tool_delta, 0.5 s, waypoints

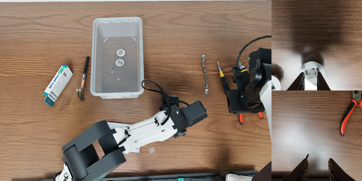R 296 784 219, -1 100 -2, 100 1 3, 25. L 82 888 192, -1 97 23, 100 1 -3, 15. Camera 926, -3 94 34, 100 3 0

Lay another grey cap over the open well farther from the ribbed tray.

R500500500500500500500 L499500506501500500499
